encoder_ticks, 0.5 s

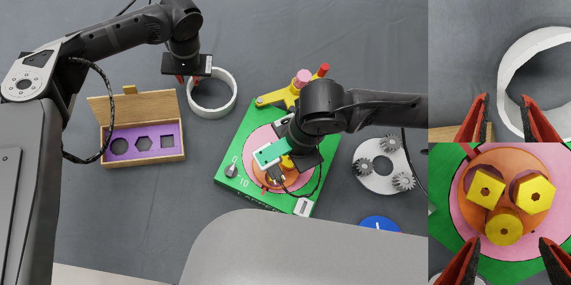R joints 27 162 -69 -16 -91 -30, 381 -58 114, 1 0 -100, 82 57 1, 52. L joints -26 163 -113 11 79 -54, 539 186 62, -1 0 -100, 7 -100 0, 26. Camera 160 73 787, 31 4 -95, 13 -99 0
2355,3896,1264,1869,1008,1707,52,1749,3900,761,2176,2946,1430,26

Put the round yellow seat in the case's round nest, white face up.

2293,3899,1235,1813,1008,1713,50,1749,3900,761,2176,2946,1430,26
